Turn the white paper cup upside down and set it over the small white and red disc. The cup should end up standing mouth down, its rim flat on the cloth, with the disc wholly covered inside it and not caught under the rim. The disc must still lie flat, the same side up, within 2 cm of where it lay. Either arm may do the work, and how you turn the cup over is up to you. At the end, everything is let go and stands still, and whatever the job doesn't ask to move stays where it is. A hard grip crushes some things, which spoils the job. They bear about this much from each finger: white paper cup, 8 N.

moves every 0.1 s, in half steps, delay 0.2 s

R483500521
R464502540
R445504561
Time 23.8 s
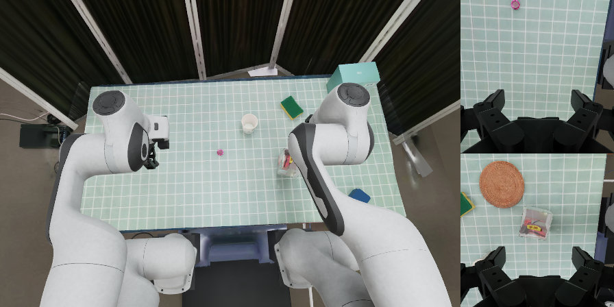C573 R566709323498600499504499400085e572625205 L440709317503600499509499400085e447625199

R430510576
R423516584
R423524586494500502500
R423528588494500502500
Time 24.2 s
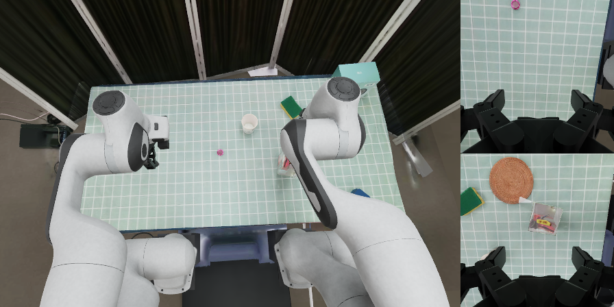C573 R559708331499600502505502400085e571622212 L440709317503600499509499400085e447625199

R423528586494502502500
R442522565494502504500
R442526563494502504500
R440530565496502504500
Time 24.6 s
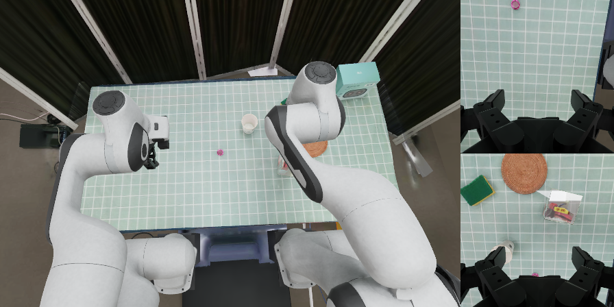C573 R549710342500600501506501400085e569619225 L440709317503600499509499400085e447625199

R432534572
R443530557
R443538559
R443544561
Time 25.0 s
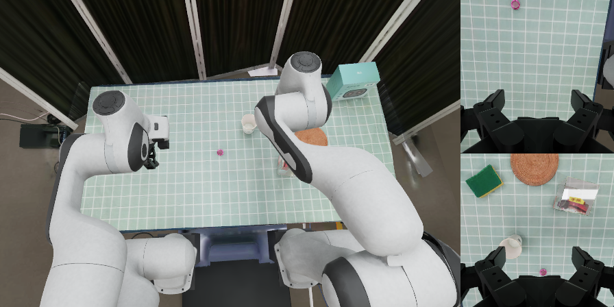C573 R543713349500600502506502400085e568617235 L440709317503600499509499400085e447625199

R438552569496502500500
R451544553
R453554553
R457562556
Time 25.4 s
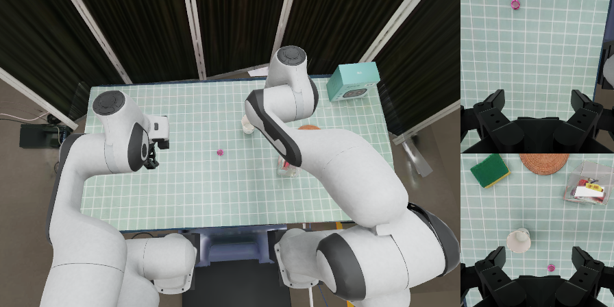C573 R535718357499600501506501400085e566617246 L440709317503600499509499400085e447625199

R455570560
R465558548
R467568544498500496500
R470576542
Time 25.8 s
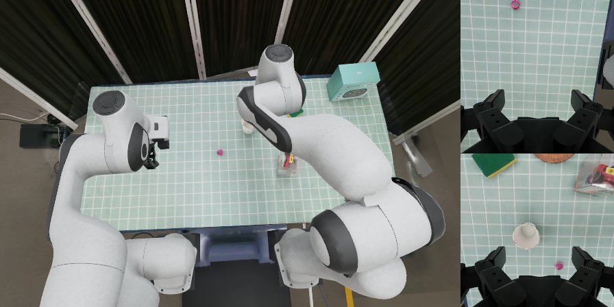C573 R530725363498600500506500400085e564619256 L440709317503600499509499400085e447625199

R470586542
R474570533
R480570527
R485566523
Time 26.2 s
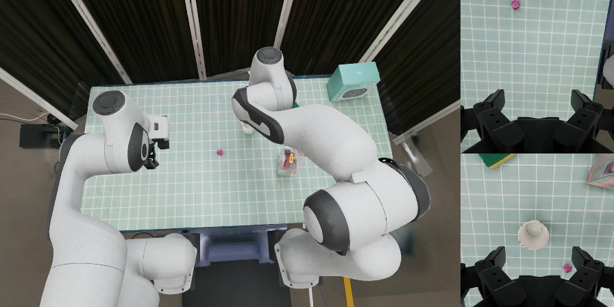C573 R526734367499600500507500400085e563621265 L440709317503600499509499400085e447625199

R489562521
R489558517
R491546516
R491540514
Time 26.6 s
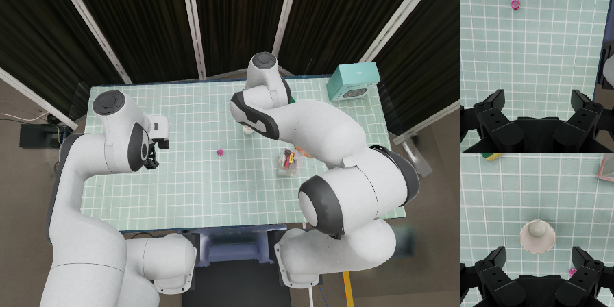C573 R524744370499600500507500400085e562624272 L440709317503600499509499400085e447625199

R493534512500500496500
R495532510
R495532510
R495532510
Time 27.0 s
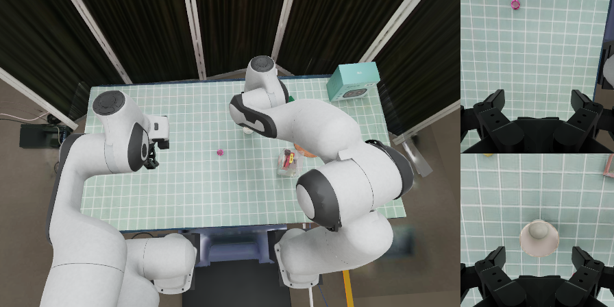C573 R523748370499600499507499400085e561625275 L440709317503600499509499400085e447625199

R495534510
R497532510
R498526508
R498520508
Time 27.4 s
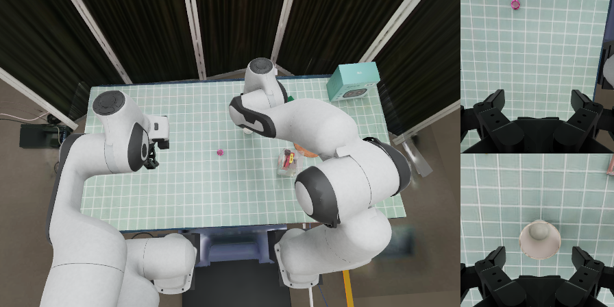C573 R523750371499600499508499400085e561626276 L440709317503600499509499400085e447625199

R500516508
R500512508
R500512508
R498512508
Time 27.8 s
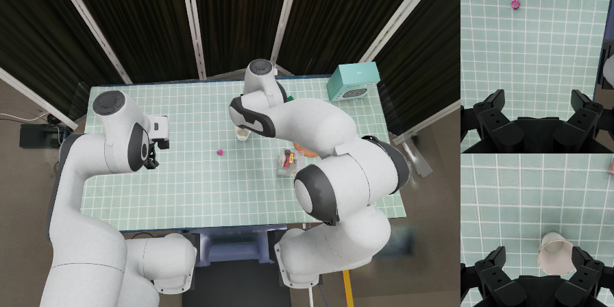C573 R523752371499600499508499400085e560627278 L440709317503600499509499400085e447625199

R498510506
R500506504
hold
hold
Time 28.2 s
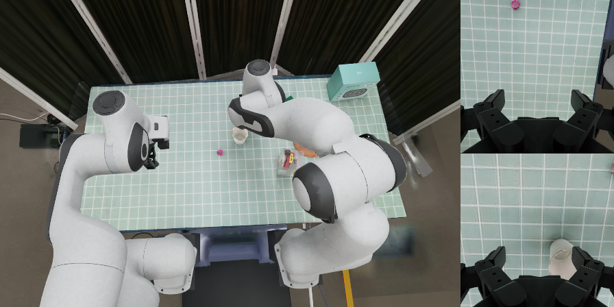C573 R523753371500600499507499400085e560627279 L440709317503600499509499400085e447625199

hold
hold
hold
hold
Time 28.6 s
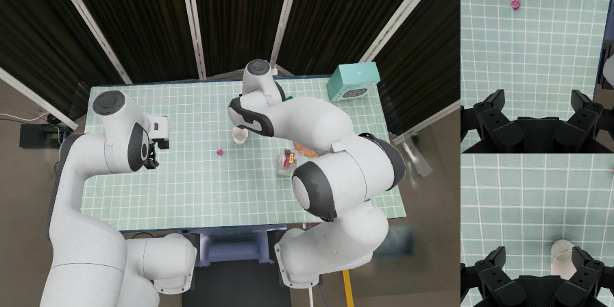C573 R523754372501600500507499400085e560628279 L440709317503600499509499400085e447625199

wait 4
R493498488
R487498477
R474498460
R465500444
R460502430
R460502424
R468504428
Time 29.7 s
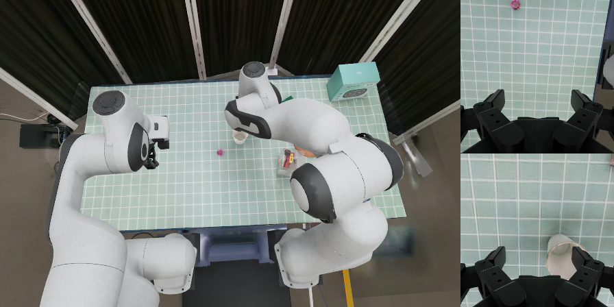C573 R518754369501600499507499400085e559627278 L440709317503600499509499400085e447625199

R478508437
R489516451
R496522464
R501530474
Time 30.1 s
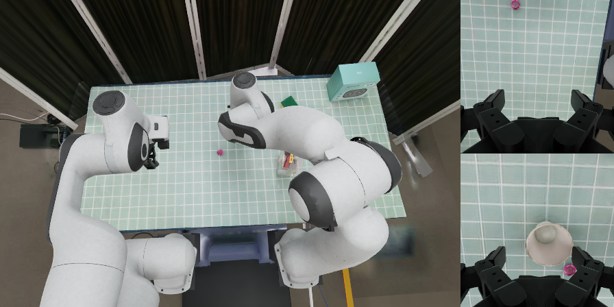C573 R511756360501600499507499400085e557626275 L440709317503600499509499400085e447625199

R505538482
R505542488
R502546492
R500544494
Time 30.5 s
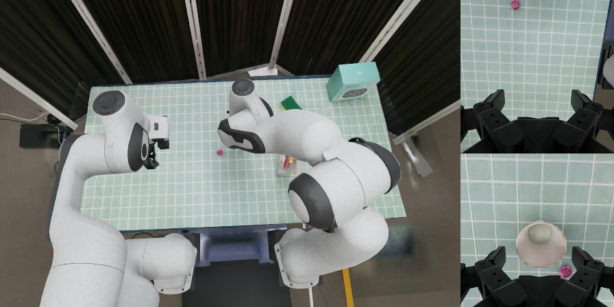C573 R512760357501600500507500400085e557626276 L440709318503600499509499400085e447625199

R500534496
R502530496
R502526498
R502526498
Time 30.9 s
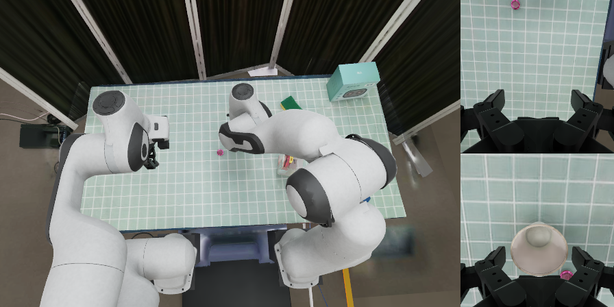C573 R511764357501600499507499400085e556627278 L440709318503600499509499400085e447625199

R502524498
R502526498
R502526498
R502522498
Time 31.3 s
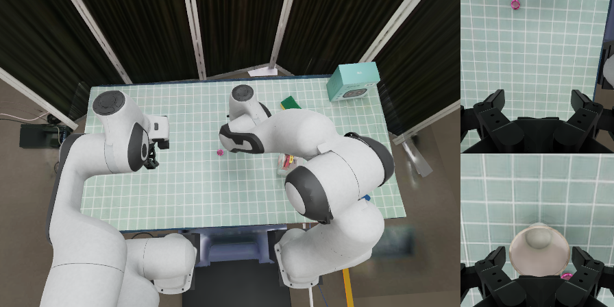C573 R511766357501600499507499400085e556628279 L440709318503600499509499400085e447625199

R502518498
R502514498
R502512498
R500510496
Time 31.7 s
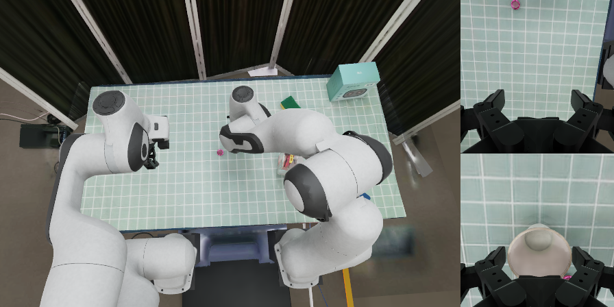C573 R512768357501600499507499400085e556629281 L440709318503600499509499400085e447625199

R500508496
R500504496
hold
hold
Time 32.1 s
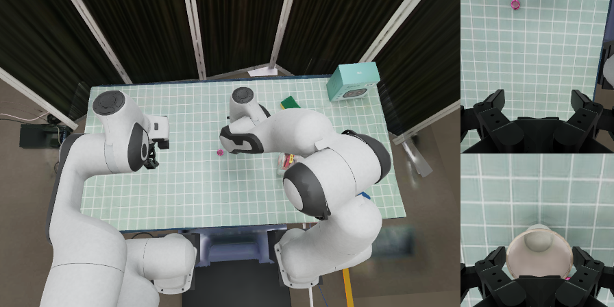C573 R512769357501600499507499400085e555629281 L440709318503600499509499400085e447625199

hold
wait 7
R502498500500498502481
R502498500500498502481
R502498500500498502481
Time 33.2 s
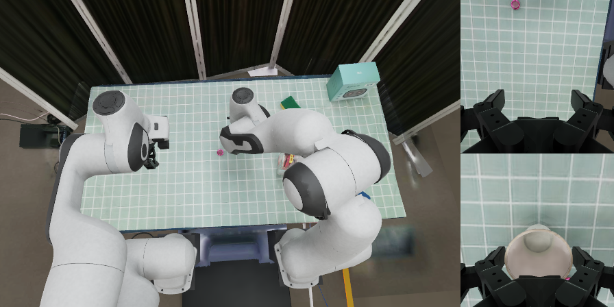C573 R512769357500600500507499400085e555629281 L440709318503600499509499400085e447625199

hold
hold
hold
hold
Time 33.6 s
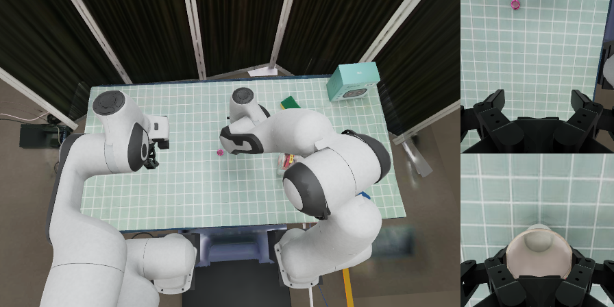C573 R511769357500600500507500400066e555629281 L440709318503600499509499400085e447625199

hold
hold
hold
hold
R498478496 L510502509502492494500
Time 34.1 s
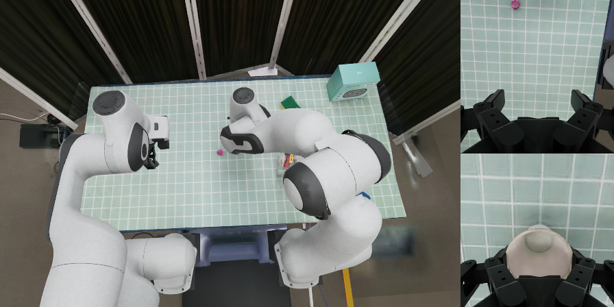C573 R512769357500600500508500400066e556629281 L440709318503600499509499400085e447625199

R496458496 L519506517505486490500
R496430496502502504500 L529510524507476482500
R498406496502504506500 L534514528507468476500
R500414494502504506500 L529518524505472478500
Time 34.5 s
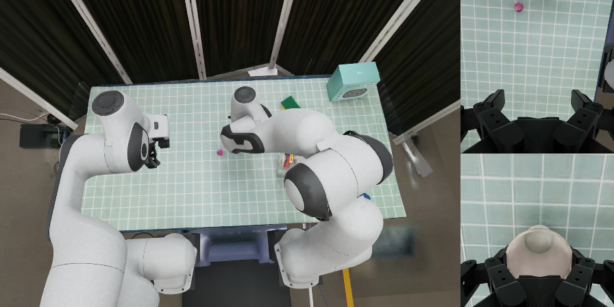C573 R512767357499600500508500400066e556628280 L442708319505600501513501401085e447625199

R500418492505506518500 L529522522503468476500
R499426490508508531500 L531524524504464472500
R501434490512510541500 L535524526504460468500
R504438492514512543500 L535522526502458466500
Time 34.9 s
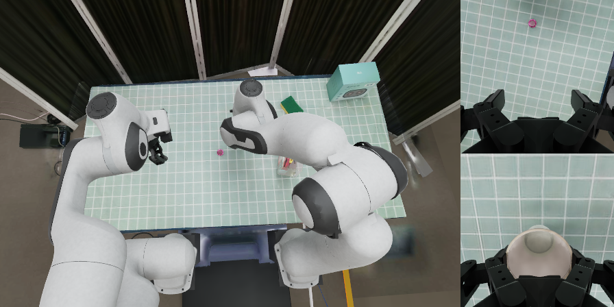C573 R511755358491600502505503400066e559624271 L446708322516599507527503404085e447625200

R504442492514512543500 L533522524500458464500
R498444492514512543500 L533520524500460462500
R492444492514510545500 L533520522498460462500
R490446493512510545500 L535520522496460462500
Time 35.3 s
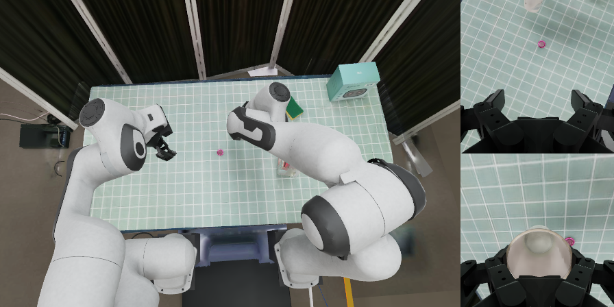C573 R512745357464593511495510401066e562620261 L452709327532594515548498412085e446625201

R488446493509508547500 L535520520494462462500
R486444493507508548500 L535518520494462460500
R486442493507506550500 L535518520492462460500
R484438495507506552500 L533518520490464459500
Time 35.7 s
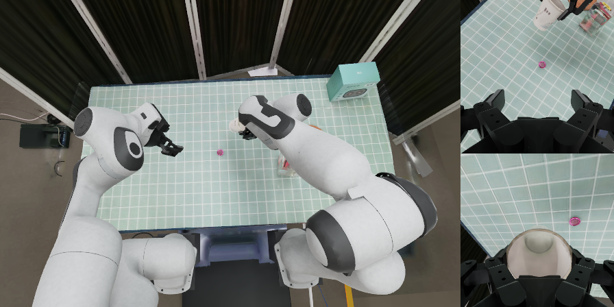C573 R512739357445581520485515402066e563619255 L456710330546586522563486423085e444624202

R484436493507504554500 L533518520488466459500
R482436493507504554500 L533518520488466457500
R482434493507502556500 L531518520486466457500
R482434493507502556500 L531518518484468457500
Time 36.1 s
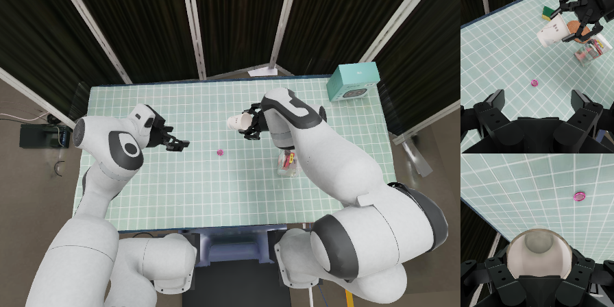C573 R512734356429566526478514404066e565618252 L460710333557577528570472434085e442624203

R484432491505502556500 L531518518482470457500
R486430491505502556500 L531516518482472457500
R487428487505500556500 L531516520480472457500
R487426485507500556500 L531518518480474457500
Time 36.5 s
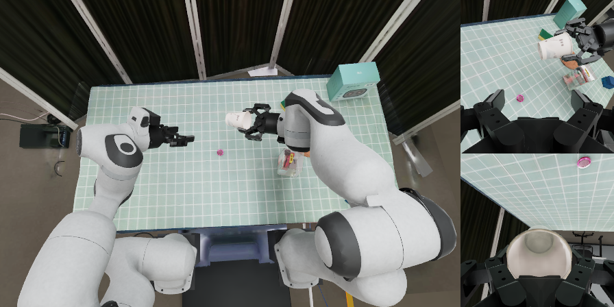C573 R511726355414540531471509405066e567618251 L466710336570562535570450449085e438623207

R489430479507500554500 L531518518478476457500
R489434475505498550500 L531516518478478455500e491484556
R490446469504498544500 L533514516477482453500
R492458469502498538500 L533514516477484453500
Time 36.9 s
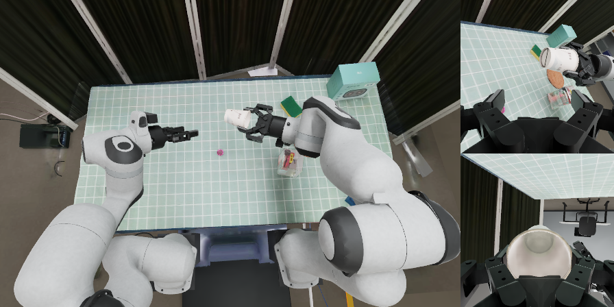C573 R510717352407516533467504406066e569618252 L470711339577549540563431463085e436621212

R491470479503498526500 L533514518477484453500
R493478490501496516500 L535514522475486453500
R492482500501496510500 L537512522475488451500
R494480504502496508500 L539512524475490451500
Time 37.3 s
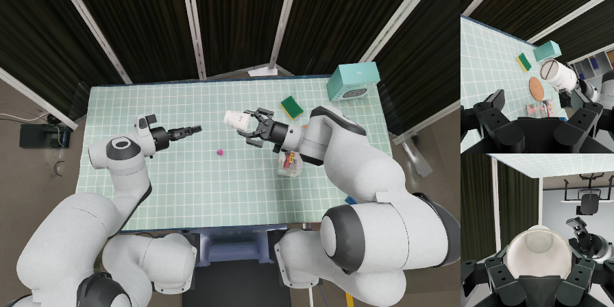C573 R510714348406504533467501406066e570618252 L474711340583535543549417474085e435620218

R494482504502496508500 L538512528475492451500
R494482504502496508500 L538512530475492453500
R494486506500496506500 L529512528480496467500
R496492506 L525512527483498473500
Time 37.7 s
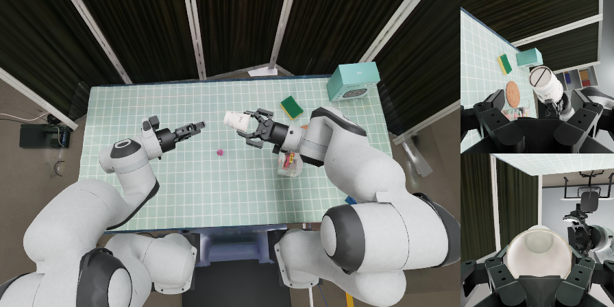C573 R510713347406502533467501406066e570618252 L480710342588518545527405485085e435618227

R496496506 L521508527485498475500
R496500506 L521504525487498477500
R494502506 L519506521489498481500
R494504504 L517508521489500483500
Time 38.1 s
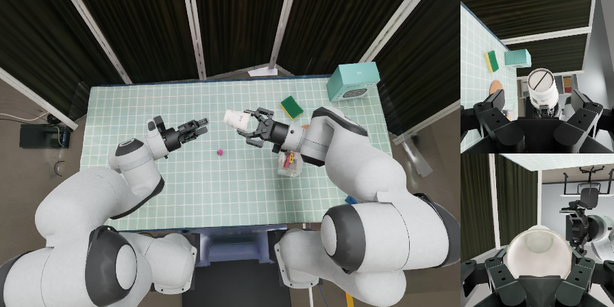C573 R510711348405500533467501405066e570618252 L484711345589507545512401493085e436618236

R494506502 L517508521489500483500
R496506500 L517506521491500483500
R498506500 L515508519493500486500
R500504500 L511510517495500490500
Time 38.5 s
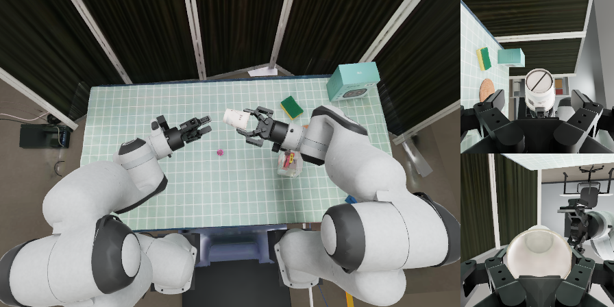C573 R509711348405500532468500405066e570618252 L486711346589503545504400497085e437618240

L505510514494500494500
L503508512496498496500
L501506512
L501504510
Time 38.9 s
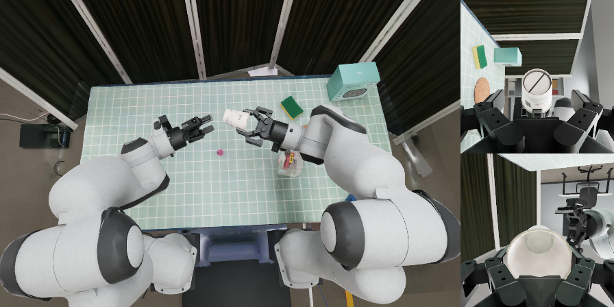C573 R509712348405500532468500405066e570618253 L488711347589501545502400498085e438618243

L502506508
L502506506
L502504504
hold
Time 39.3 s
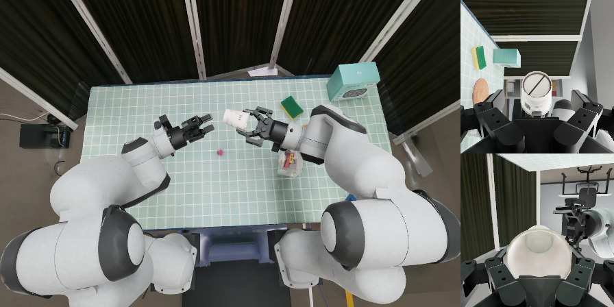C573 R509712348405500531469500405066e570618253 L488711348589500546500400499085e438618244

hold
hold
hold
hold
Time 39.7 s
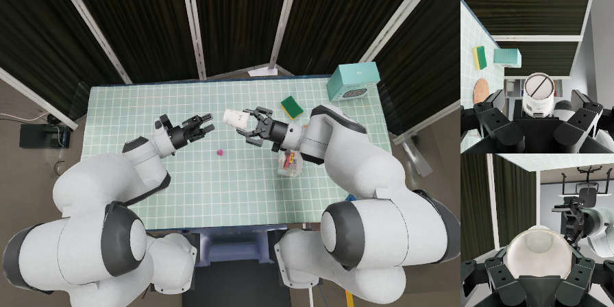C573 R509712348405500531469500405066e570618253 L488712348589500546500400500085e439618245

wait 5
L518496509
L535496518
L555498527
L564504532
L553512527498504504500
L547518527498504506500
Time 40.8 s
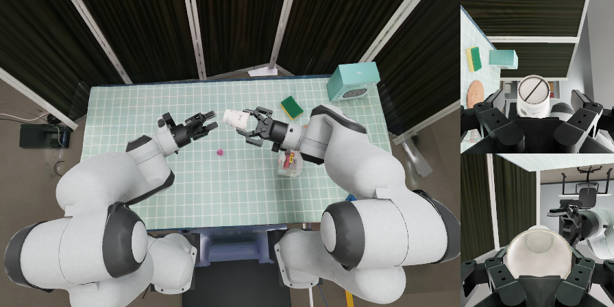C573 R509712348405500531469500405066e570618253 L492710350588497547498400499085e440618246

L539520526498502506500
L535520526498500506500
L533518524498500506500
L529518520498500506500
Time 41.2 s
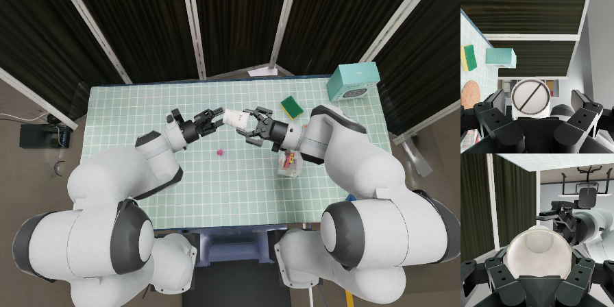C573 R509712348405500531469500405066e570618253 L499709353589497546497400499085e442618249

L527518518498500506500
L523518517498500506500
L521518515
L519516515
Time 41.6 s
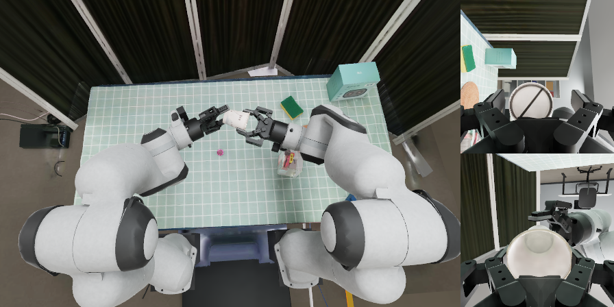C573 R509712348405500531469500405066e570618253 L502710355589498546498400499085e443618250

L519516515
L515516513
L513518511
L510518509
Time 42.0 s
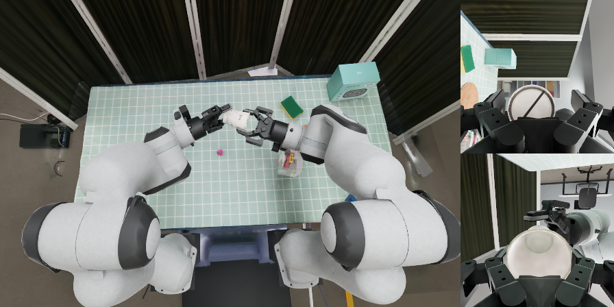C573 R509711348405500532468500405066e570618253 L504710356589498546498400499085e444619251

L508518508
L506516508
L506516508
L506512506
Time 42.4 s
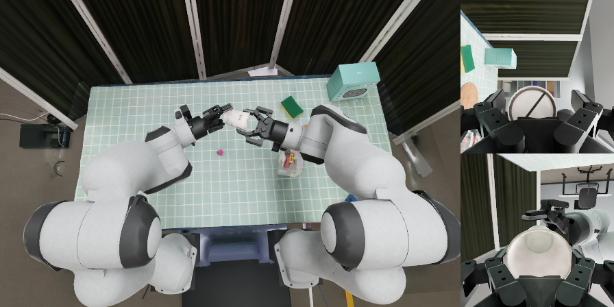C573 R509711348405500532468500405066e570618253 L505710357589498546498400500085e445619252

L504510504
L502506502
hold
hold
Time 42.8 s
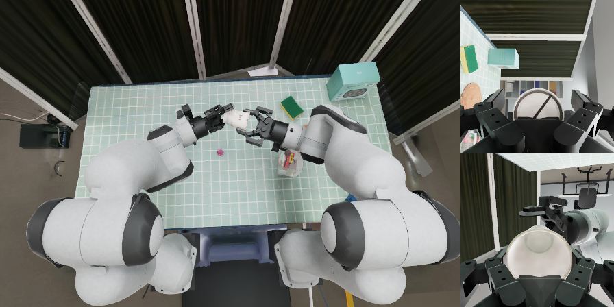C573 R509711348405500531469500405066e570618253 L506712358589500545500400501085e445619253

hold
L498496500
L498496500
L498496498
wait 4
L498498498502500500463
L498498498502500500463
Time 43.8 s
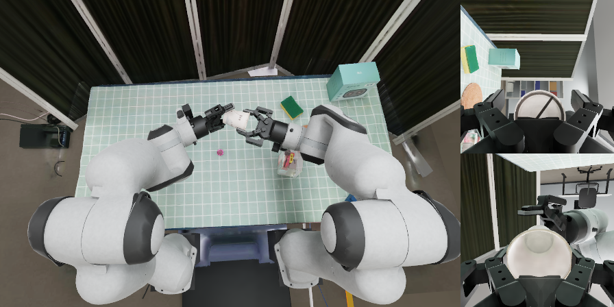C573 R509711348405500531469500405066e570618253 L506712358589500546500400501085e446619253

L498498498502500500465
L498498498500500500480
L498498498500500500494
hold
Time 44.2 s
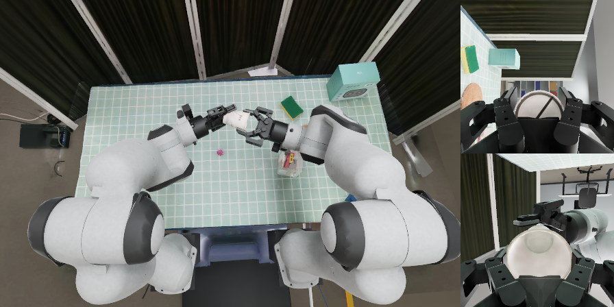C573 R509712348405501531469499405066e570618253 L506712358589500545500400500048e446619253

hold
L500498496
L500498496
L500498496
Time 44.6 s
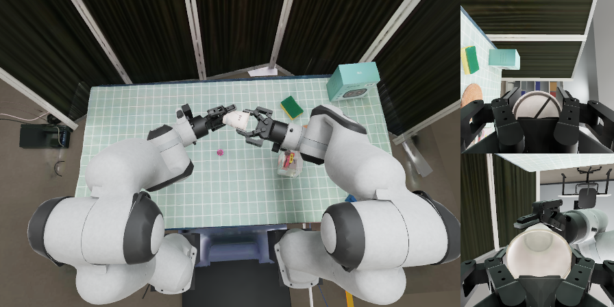C573 R509711348405501531469500405066e570618253 L506712358589500546500400500048e446619253

L500498496
L500498496
R500500500502502502519 L500498496
R500500500502502502519 L500498496
R500500500502502502519 L500498496
R500500500502502502507 L500498496
hold
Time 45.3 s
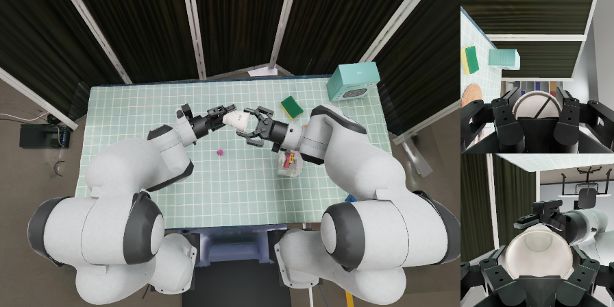C573 R509712348405501531469500405082e570618253 L506712358589500546500400500048e446619253

hold
hold
hold
hold
hold
